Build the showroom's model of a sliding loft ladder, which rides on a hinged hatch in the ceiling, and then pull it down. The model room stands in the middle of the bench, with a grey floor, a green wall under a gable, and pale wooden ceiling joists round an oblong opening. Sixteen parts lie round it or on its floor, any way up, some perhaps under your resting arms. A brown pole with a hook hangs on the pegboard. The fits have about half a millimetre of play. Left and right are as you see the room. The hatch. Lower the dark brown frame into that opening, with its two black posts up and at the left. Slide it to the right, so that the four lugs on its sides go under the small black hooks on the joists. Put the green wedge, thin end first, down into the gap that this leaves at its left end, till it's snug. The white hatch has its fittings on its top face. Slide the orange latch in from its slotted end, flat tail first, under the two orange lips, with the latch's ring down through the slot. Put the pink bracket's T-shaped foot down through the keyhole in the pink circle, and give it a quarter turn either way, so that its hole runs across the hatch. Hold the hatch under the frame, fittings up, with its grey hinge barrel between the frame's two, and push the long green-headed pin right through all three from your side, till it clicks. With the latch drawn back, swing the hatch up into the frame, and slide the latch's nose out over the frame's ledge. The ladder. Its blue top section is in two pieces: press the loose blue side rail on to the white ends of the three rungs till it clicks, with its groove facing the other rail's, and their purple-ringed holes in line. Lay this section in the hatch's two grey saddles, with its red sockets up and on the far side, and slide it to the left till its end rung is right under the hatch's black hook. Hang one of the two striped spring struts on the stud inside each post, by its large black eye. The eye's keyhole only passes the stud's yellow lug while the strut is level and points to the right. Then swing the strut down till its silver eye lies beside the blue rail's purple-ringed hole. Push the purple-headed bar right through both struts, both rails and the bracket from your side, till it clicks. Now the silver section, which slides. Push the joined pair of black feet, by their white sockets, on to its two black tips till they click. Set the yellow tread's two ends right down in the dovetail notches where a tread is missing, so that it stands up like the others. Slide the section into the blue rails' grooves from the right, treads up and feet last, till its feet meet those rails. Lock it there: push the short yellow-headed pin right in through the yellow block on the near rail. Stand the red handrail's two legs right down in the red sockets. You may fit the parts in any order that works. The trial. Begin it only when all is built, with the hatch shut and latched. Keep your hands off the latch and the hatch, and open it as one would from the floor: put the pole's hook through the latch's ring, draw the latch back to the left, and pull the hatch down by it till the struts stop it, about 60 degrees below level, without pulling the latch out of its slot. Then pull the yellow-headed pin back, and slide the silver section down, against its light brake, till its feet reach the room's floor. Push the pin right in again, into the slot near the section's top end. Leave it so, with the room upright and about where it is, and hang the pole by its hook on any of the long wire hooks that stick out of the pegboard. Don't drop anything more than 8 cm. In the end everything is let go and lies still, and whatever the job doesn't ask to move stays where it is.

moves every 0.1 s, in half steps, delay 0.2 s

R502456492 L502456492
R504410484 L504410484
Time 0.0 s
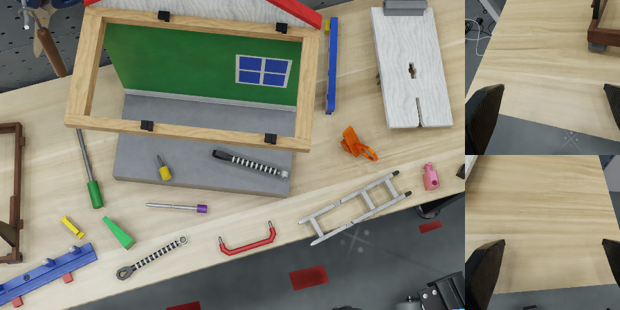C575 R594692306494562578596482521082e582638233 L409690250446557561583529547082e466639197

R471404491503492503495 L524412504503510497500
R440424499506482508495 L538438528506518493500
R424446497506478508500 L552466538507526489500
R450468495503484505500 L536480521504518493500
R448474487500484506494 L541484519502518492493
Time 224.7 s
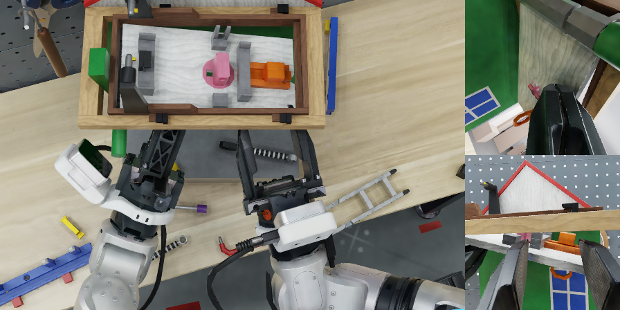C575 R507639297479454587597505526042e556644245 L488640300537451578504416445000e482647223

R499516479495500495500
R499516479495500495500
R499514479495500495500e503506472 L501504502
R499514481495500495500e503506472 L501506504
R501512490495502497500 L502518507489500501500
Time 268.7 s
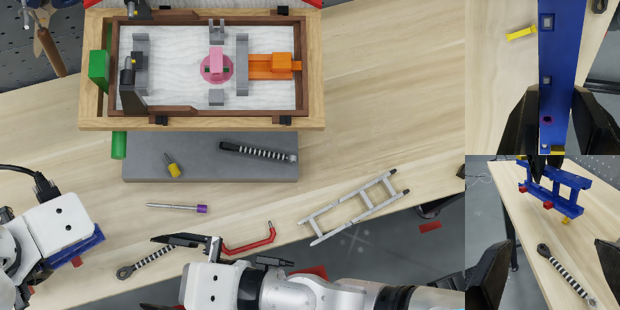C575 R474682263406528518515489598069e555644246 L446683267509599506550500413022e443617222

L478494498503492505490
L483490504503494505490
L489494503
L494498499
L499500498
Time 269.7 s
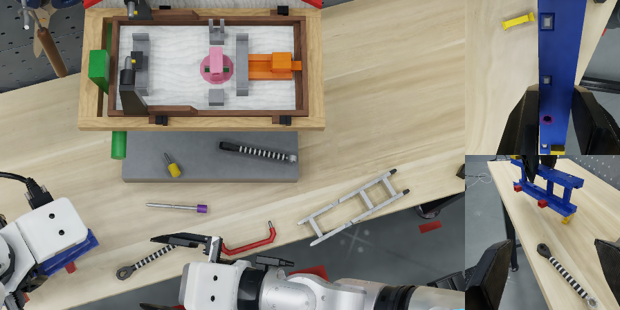C575 R474682263406528518515489598069e556644246 L443683265507600505553501415022e442613224

R551474544489516512500 L520494511503480478490
R549466543493516513500 L523494514504480476490
R551462542497514512500 L525494515503480474490
R551462542499514510500 L528494513503480474490
R554462540502512509500 L528494513503480474490
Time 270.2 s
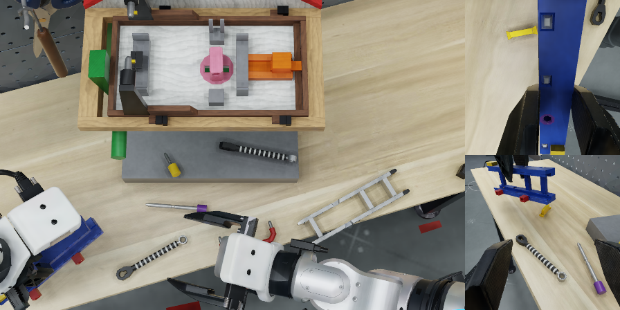C575 R486679272407526527526495596069e565643246 L447682267519598509564494423022e442614223

R556460539504510509500 L528494513505480472490
R557462537504510507500 L527494515504480474490
R558458533507508506500 L527492515505480472490
R559452529510508502500 L529492518505480472490
R557454527510506502500 L525492515504480474490
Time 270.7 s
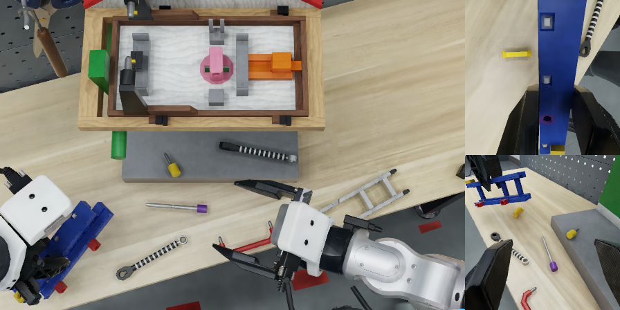C575 R499672279408522534534495594069e576638246 L451681269534593515572484433022e443615223

R532466519507504504500 L530490518506478468490
R514482512 L534488519505474464490
R502492507 L536486521506472460490
R504496507 L536484521506472460490
R504498507 L536484521506470460490
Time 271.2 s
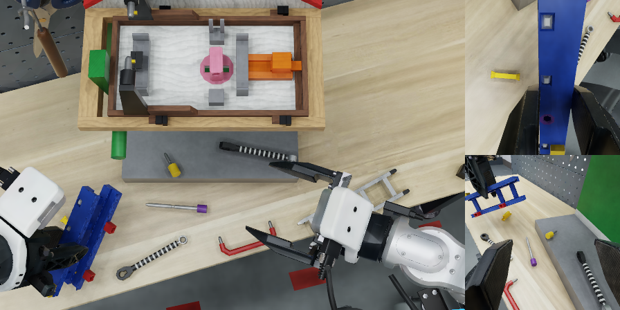C575 R506667282409519537536491593069e582634246 L457680272550583525578469446022e443618222

R504498507 L535482523506470460490
R503500505 L533482523506470460490
R503500505 L531484522506472460490
L532484521506472458490
L532482521506472458490
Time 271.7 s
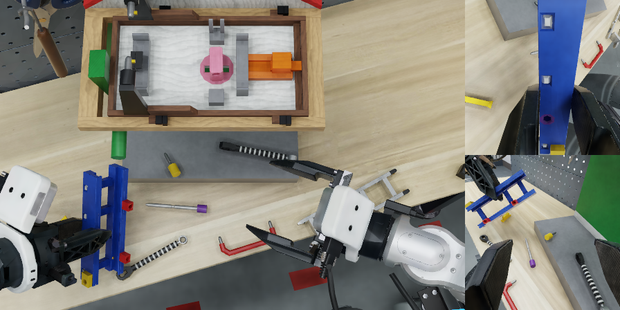C575 R506666282409519537536491593069e582634246 L464677276564566540577449462022e445622220

L530482520506472460490
L530482520506472460490
L530484520506472458490
L530482518506472458490
L530482518506472460490
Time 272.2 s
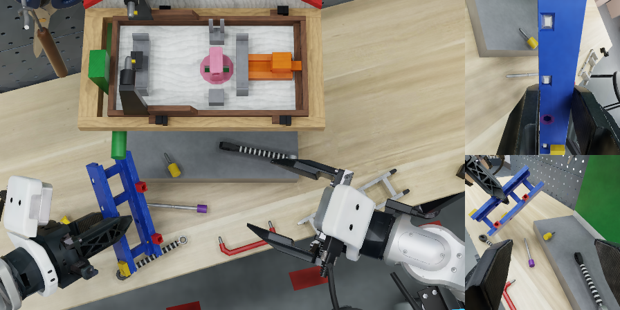C575 R506666282409519537536491593069e582634246 L470676279569548554567431475022e448627218

L530482518506472460490
L534482519508474459490
L532480519508474459490
L529482518506472458490
L527484517506472458490
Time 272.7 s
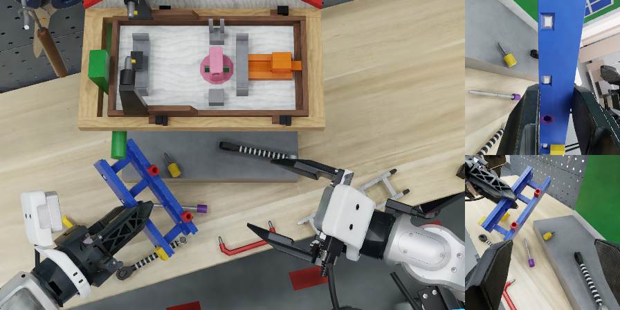C575 R506666282409519537536491593069e582634246 L477673283566523571547413485022e454634214

L530482518506472458490
L530484518506472460490
L529484518505474462490
L527480517508478467490
L523482514507482473490
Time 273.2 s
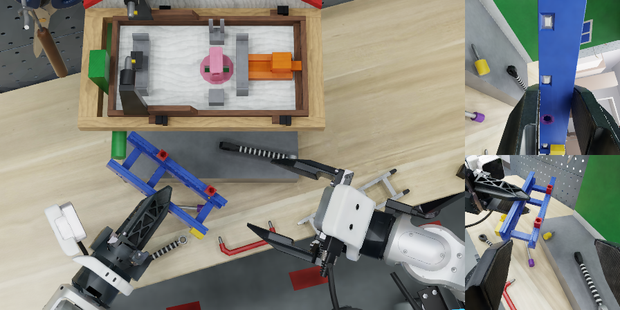C575 R506666282409519537536491593069e582634246 L483671286553504585523403490022e461640211

L520486509506486477490
L520486509505490479490
L521488507503490480490
L521490507503490480490
L521490505503490482490
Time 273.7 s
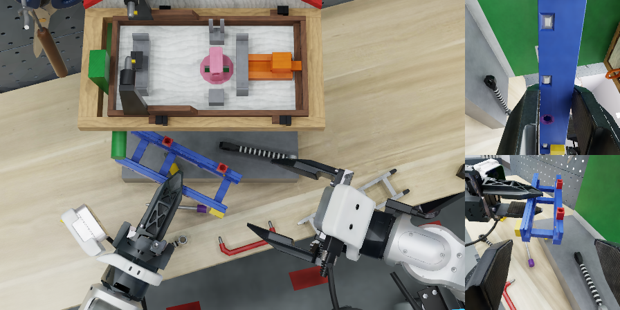C575 R506666283409519537536491593069e582634246 L486669289543495590511401489022e467643211

L518490503503496486490
L513492499502498492490
L513492499503502495490
L513492499503502495490
L515492498503502495490
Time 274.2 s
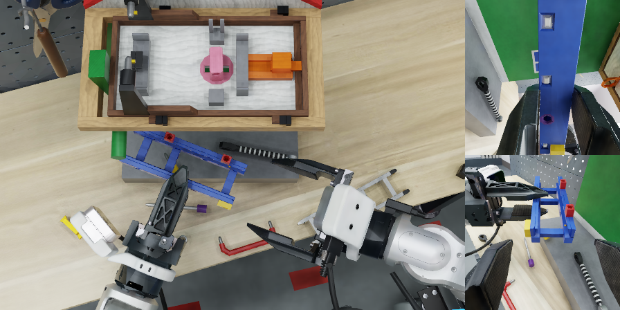C575 R506666283409519537536491593069e582634246 L487669291537492592505401489022e470644211

L516494496503502495490
L513494497
L509494498
L506498500
hold
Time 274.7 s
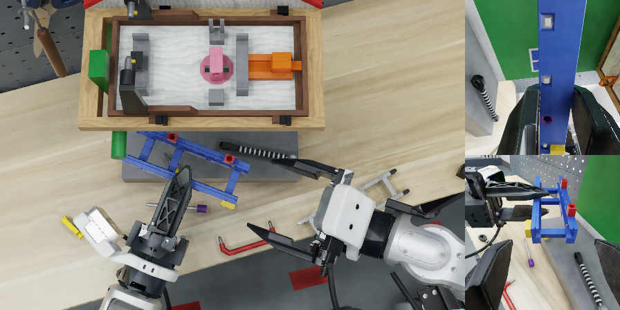C575 R506666283409519537536491593069e582634246 L488668290537490592503401488022e470645211

hold
hold
hold
R491502504
R479504509
R475508510500500500495
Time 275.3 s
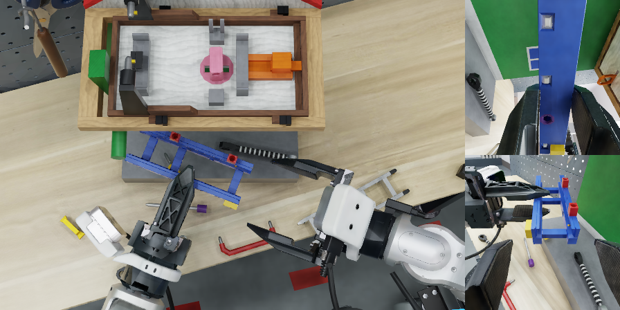C575 R506666283409519537536491593069e582635246 L489668290538489592502401487022e471645211

R478510507500500500495
R483510504
R490508499
R490508499
R485506500
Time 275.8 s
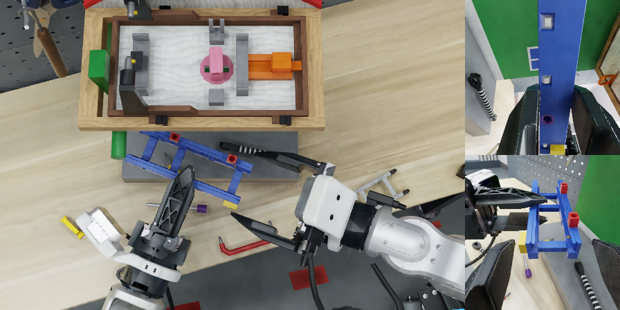C575 R502667285409518538537491592065e578637248 L489668290538489592502401488022e471645211

R481506501
R484506500
R490506498
R495504497
R495502495
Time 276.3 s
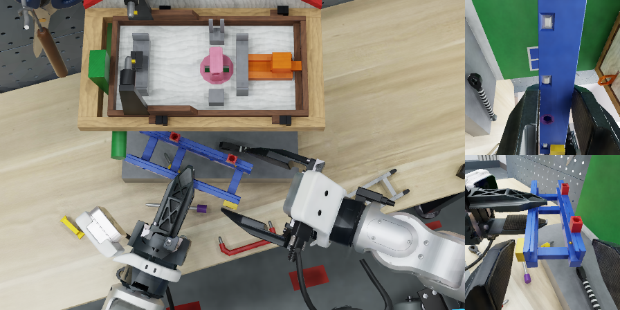C575 R499668286409518538537491592065e576638248 L489668290538489592502401488022e471645211

R495502495
R495502495
R495500495
R497500495
hold
hold
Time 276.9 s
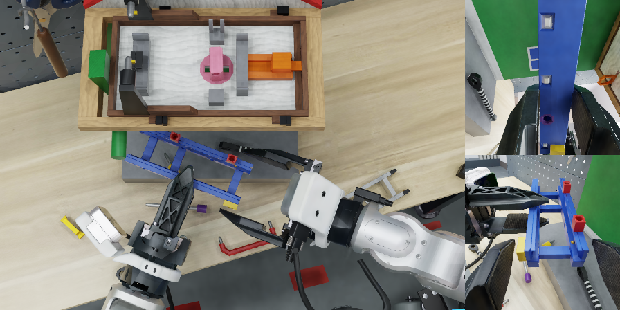C575 R499668286409518538537491592065e576638249 L489668290538489592502401488022e471645211

hold
hold
R500500500500500500460
R500500500500500500460
R500500500500500500460
R500500500500500500460
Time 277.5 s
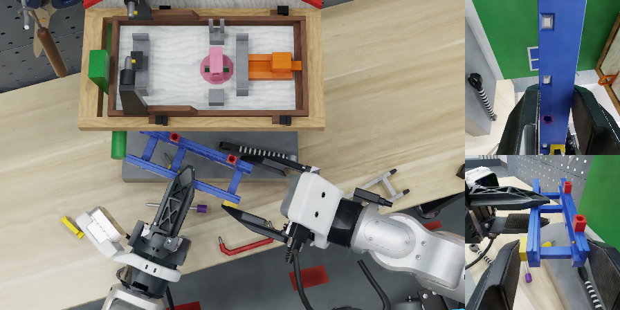C575 R499668286409518538537491593052e576638249 L489668290538490592502401488022e471645211

R500500500500500500460
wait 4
L500498500500500500514
L500498500500500500510
L500498500500500500508
hold
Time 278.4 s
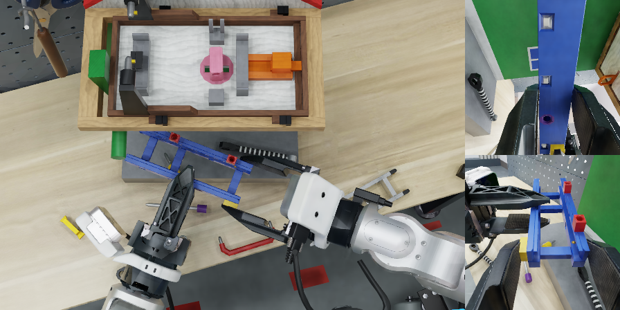C575 R499668286409519538536491593052e576638249 L489668290538489592502401487032e471645211

hold
hold
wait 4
L492502483
L484506465
L480504456
